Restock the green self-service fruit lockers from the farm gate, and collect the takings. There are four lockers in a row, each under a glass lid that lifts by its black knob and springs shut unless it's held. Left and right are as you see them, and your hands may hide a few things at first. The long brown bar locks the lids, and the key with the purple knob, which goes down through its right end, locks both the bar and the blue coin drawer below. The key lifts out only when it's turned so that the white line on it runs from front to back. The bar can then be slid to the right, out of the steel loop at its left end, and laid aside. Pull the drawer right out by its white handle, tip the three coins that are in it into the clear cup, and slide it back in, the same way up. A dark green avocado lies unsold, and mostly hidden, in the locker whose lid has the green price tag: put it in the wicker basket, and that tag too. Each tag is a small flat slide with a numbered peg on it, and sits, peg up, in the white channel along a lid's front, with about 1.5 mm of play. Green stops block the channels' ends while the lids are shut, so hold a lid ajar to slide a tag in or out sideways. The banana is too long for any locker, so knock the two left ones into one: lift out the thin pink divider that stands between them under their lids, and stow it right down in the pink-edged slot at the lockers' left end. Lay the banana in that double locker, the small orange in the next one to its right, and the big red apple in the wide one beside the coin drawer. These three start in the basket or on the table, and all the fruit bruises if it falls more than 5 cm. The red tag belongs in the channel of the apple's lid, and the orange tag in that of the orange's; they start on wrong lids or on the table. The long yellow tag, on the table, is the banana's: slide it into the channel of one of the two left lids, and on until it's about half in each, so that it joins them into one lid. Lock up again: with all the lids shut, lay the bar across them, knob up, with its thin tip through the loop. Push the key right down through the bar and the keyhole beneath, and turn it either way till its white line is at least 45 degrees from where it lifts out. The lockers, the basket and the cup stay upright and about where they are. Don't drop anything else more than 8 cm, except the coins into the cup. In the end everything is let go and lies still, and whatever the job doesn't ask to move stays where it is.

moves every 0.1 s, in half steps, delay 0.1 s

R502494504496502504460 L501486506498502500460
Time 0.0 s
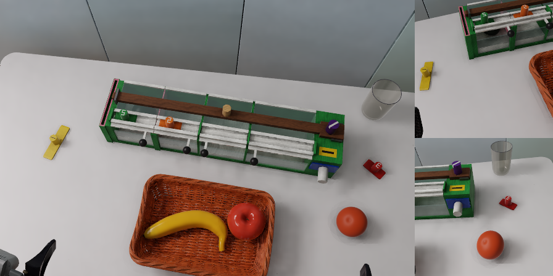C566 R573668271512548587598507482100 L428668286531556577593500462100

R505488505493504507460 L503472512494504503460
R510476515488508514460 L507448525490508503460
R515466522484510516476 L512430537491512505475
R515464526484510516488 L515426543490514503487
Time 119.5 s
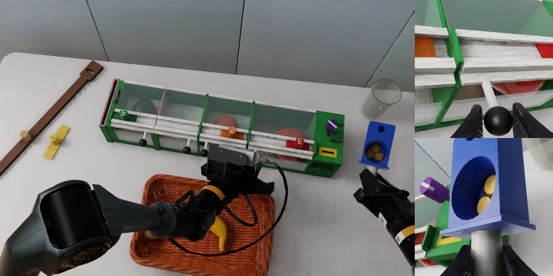C566 R582703325481541589585552495020 L527713333558550564581458460018

R559488572520508482490
R549486559516508486490
R551484558516508486490
R554486562518508486490
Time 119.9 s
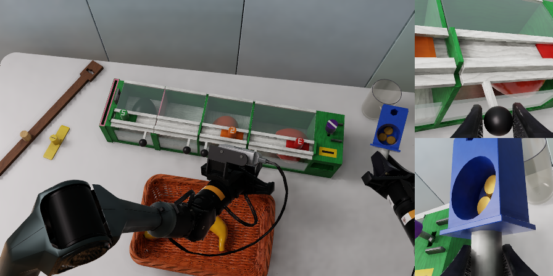C566 R589703335487535593589545496020 L527713333558550564581458460018

R559486572520508482490
R549484557516506486490
R545482559514506486490
R546484565515506488490
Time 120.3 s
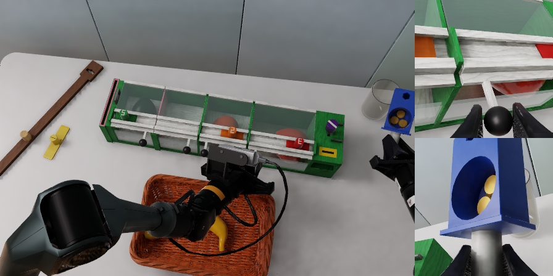C566 R598703346492528596592538496020 L527713333558550564581458460018

R551484575516508486490
R541484560515506488490
R537482556513506490490
R533482555511504493490
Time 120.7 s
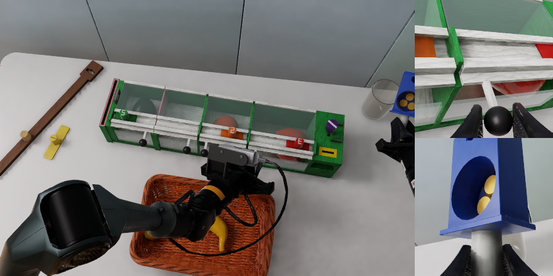C566 R603703355496524597594533496020 L527713333558550564581458460018

R533482555511504493490
R530484547507504493490
R527488537505504495490
R521490528504504496490
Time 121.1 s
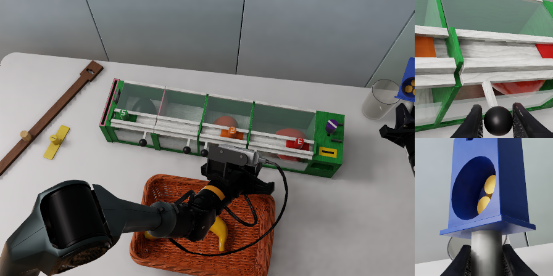C566 R608702364497519598596529497020 L527713333558550564581458460018

R519490524504504498490
R516488520504504498490
R516488520504504498490
R516486520506504497490
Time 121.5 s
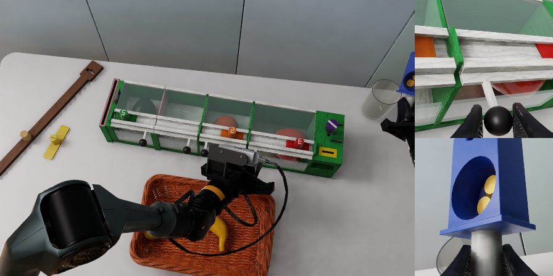C566 R609703367498518598596529497020 L527713333558550564581458460018

R516486520506504497490
R516486518504504496490
R514486512
R513486507
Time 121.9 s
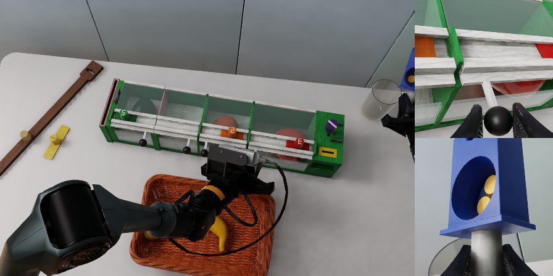C566 R610703370499517598596527496020 L527713333558550564581458460018

R510486503
R510486503
R510486503
R508486503
R508488503
R506488501
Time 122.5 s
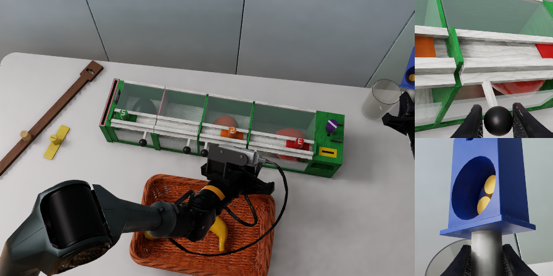C566 R611702370500517598596527495020 L527713333558550564581458460018

R504490502
R502492500
R502492500
R502492500
R502496500
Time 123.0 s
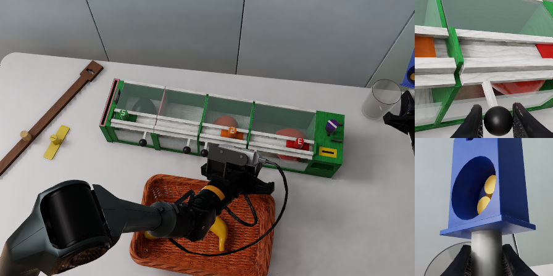C566 R611702371500517599596527495020 L527713333558550564581458460018

hold
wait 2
R500500500502500496490
R500500502501498490490
R501502506501496476490
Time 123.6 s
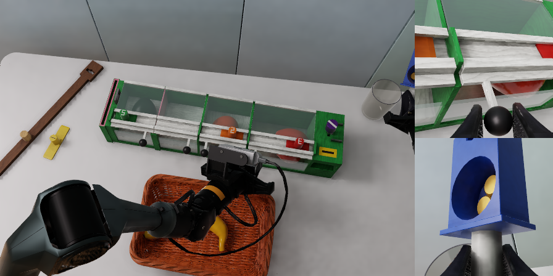C566 R611701371500517599597525495020 L527713333558550564581458460018

R499504510502494464490
R499508512501494454490
R497514512498492452490
R493516513498492452490
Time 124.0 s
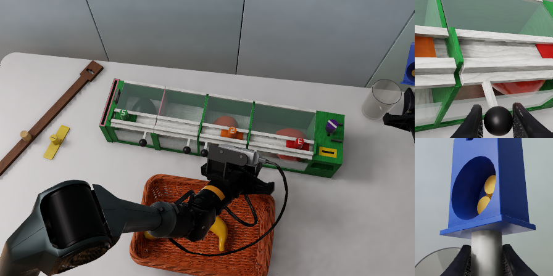C566 R613700372501515599600501499020 L527713333558550564581458460018

R491516513498492452490
R491518511498492450490
R495518509498492450490
R498516504498492450490
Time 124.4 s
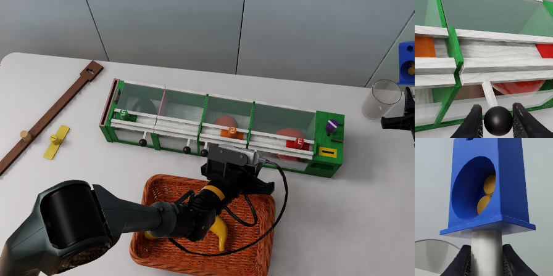C566 R613701374501516599596473504020 L527713333558550564581458460018

R502514502498492452490
R504512500500492452490
R504510498500490452490
R502510498498490450490
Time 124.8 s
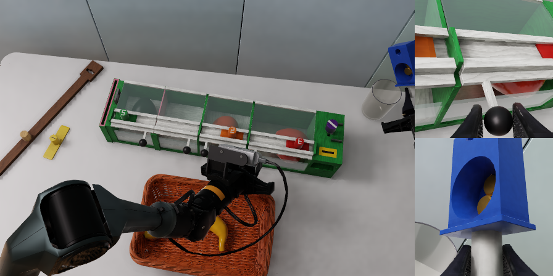C566 R614701374500516599586450508020 L527713333558550564581458460018

R502510496498490450490
R500510498498492452490
R498508498498492452490
R498504498498492452490
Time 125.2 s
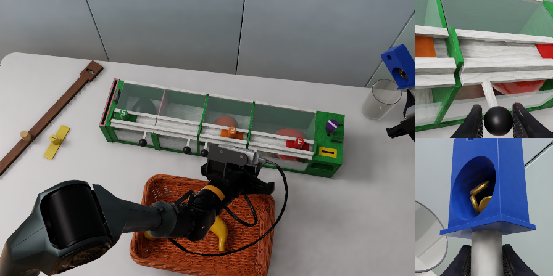C566 R615701374500516599565425512020 L527713333558550564581458460018

R496500498498490452490
R496496496498490452490
R496492496498492450490
R496488496500492452490
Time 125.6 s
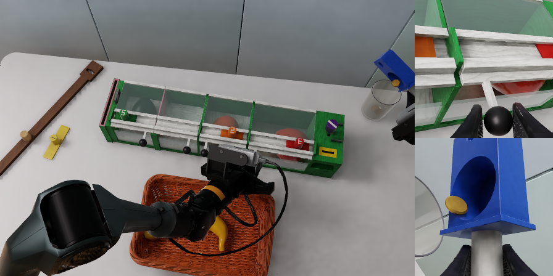C566 R614700374499516599540410515020 L527713333558550564581458460018

R494488497499492454490
R494494497498494466490
R494498497497494474490
R496506496496496486490
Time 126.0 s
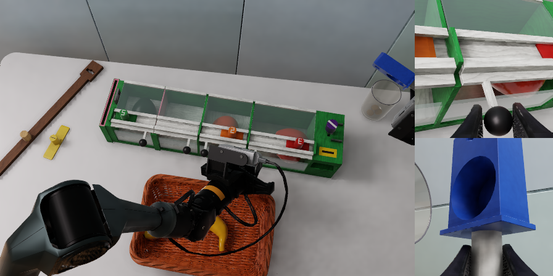C566 R614697374499515599519403515020 L527713333558550564581458460018

R496510496496498496490
R498510496
R498510496
R498510496
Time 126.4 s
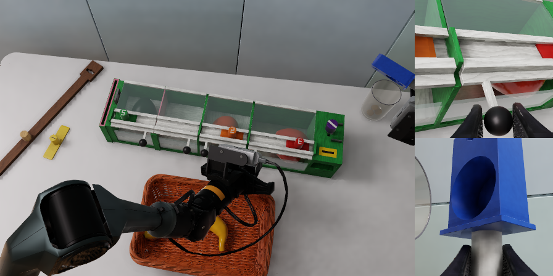C566 R614696374499516599514402516020 L527713333558550564581458460018

R498510496
R498510496
R498508496
R500508496
R500506498
hold
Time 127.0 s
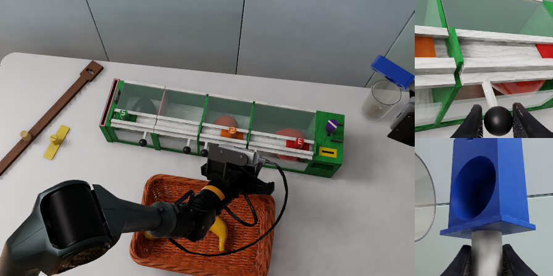C566 R614697374499517599515403517020 L527713333558550564581458460018

hold
hold
R500502498500500504490
R500502498501502510490
R500504496501504522490
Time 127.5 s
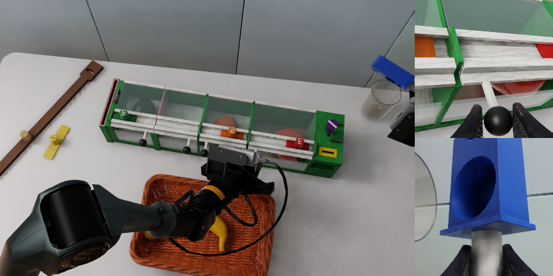C566 R614697373499517599517403517020 L527713333558550564581458460018

R501504494502504534490
R503502494501506542490
R503500494504508548490
R503500492504508548490
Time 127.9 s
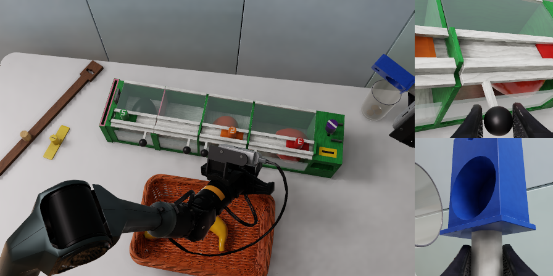C566 R614699372498518598534408517020 L527713333558550564581458460018

R501500492504508550490
R496498482502508550490
R489496473500510548490
R474494453493510547490
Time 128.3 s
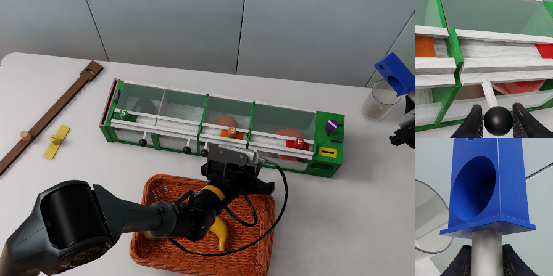C566 R613701369498520598561423516020 L527713333558550564581458460018

R463492440489510546490
R471492457493506529490
R471496455491508527490
R464500448488508532490
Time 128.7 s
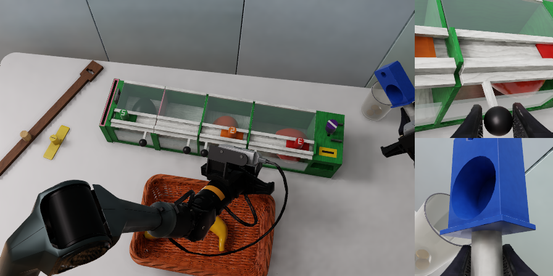C566 R608700360499525597576438517020 L527713333558550564581458460018

R467498456489506527490
R460500452489504529490
R453500445488504532490
R458500455489502525490
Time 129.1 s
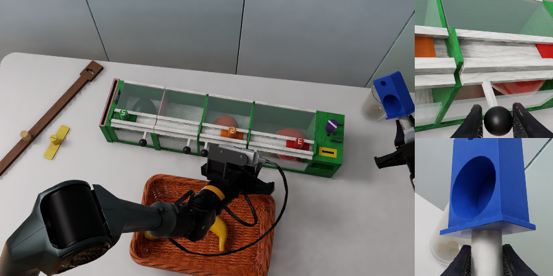C566 R603700351499531595587454516020 L527713333558550564581458460018

R454502453487502528490
R449504446485502530490
R456504455489502525490
R454504451487502528490
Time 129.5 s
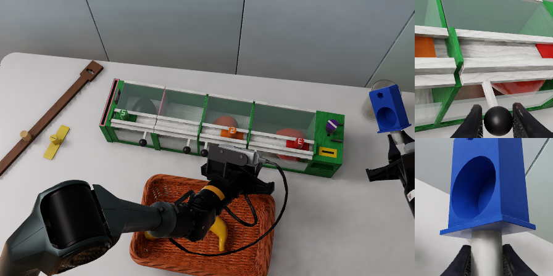C566 R596700342496538593594470516020 L527713333558550564581458460018

R449504446485502530490
R458502455489502525490
R456506451487502528490
R451506443485502530490
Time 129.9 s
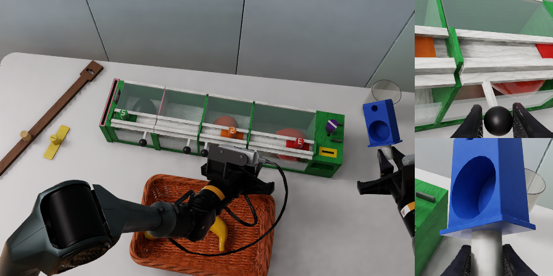C566 R590701334493543590598486514020 L527713333558550564581458460018

R460504452489502525490
R458506449487502528490
R457506441485502530490
R466504452487502524490
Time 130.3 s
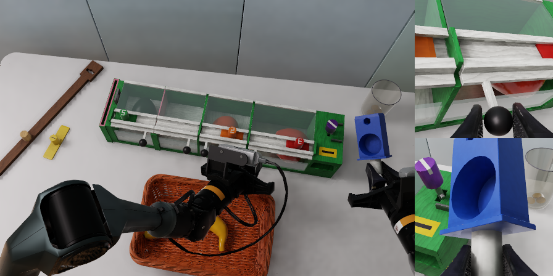C566 R583700326488547588599502513020 L527713333558550564581458460018

R462508448485502528490
R457508441485504530490
R464506452489504523490
R461508446485504528490
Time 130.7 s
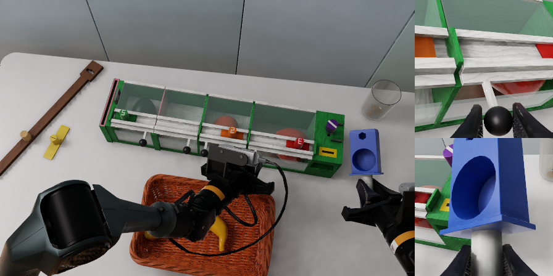C566 R575701316481551584597522508020 L527713333558550564581458460018

R459506440485504530490
R466506452487502526490
R458516449485502528490
R453518447486502532490
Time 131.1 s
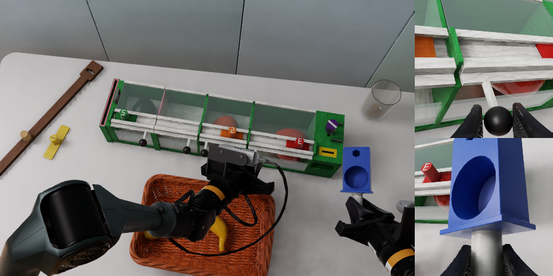C566 R571702308477554581593536503020 L527713333558550564581458460018

R446538452483502540490
R441554463483502544490
R459542481489500529490
R468546488491502525490
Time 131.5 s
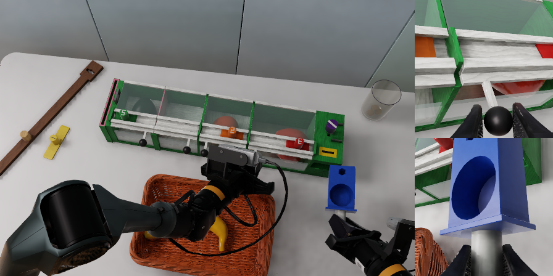C566 R562707301467555576583555496020 L527713333558550564581458460018

R473548493493504525490
R471550493493502523490
R478544501494502519490
R483538508495502513490
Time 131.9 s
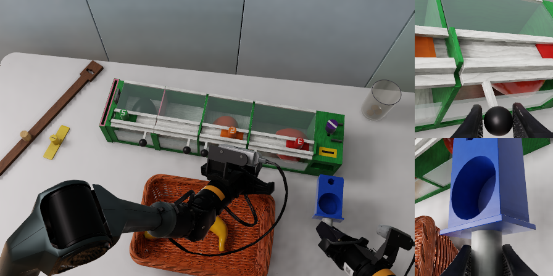C566 R558716299460554574572568489020 L527713333558550564581458460018

R485532508497500510490
R491520513
R496512519
R496506521
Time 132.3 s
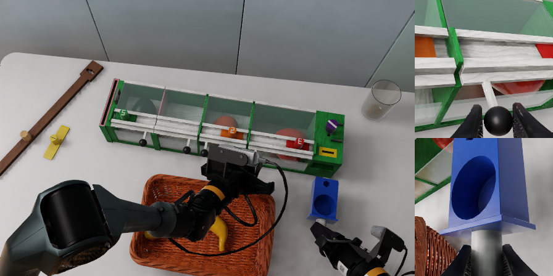C566 R556720300459554573568571485020 L527713333558550564581458460018

R499506522502496500490
R498504516
R498504516
R498506514
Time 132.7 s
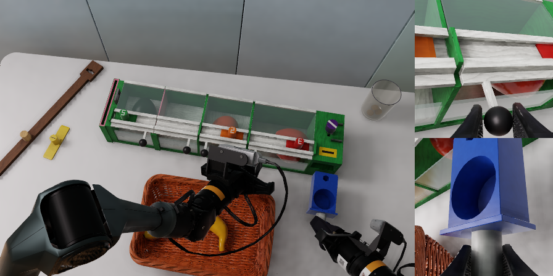C566 R557720303459553574568572486020 L527713333558550564581458460018

R499506510
R498508504
R496508500
R496508500
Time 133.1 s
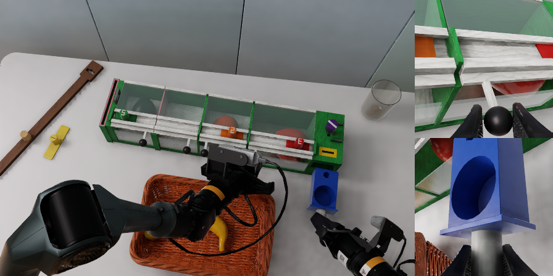C566 R557720305459553574568572486020 L527713333558550564581458460018

R496508500
R498508500
R498506498
hold
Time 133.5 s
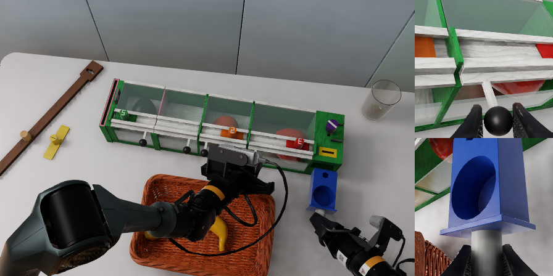C566 R557720305458553573568572486020 L527713333558550564581458460018

hold
hold
hold
hold
